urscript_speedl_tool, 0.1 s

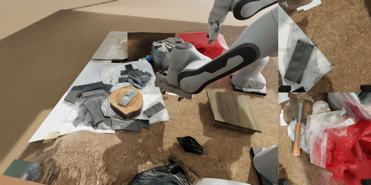R 443 425 897, -1 100 2, 23 -1 97, 78. L 175 566 536, 0 100 0, 85 0 -53, 77. Camera 749, 0 71 70, 100 -1 0

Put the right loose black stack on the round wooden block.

halt
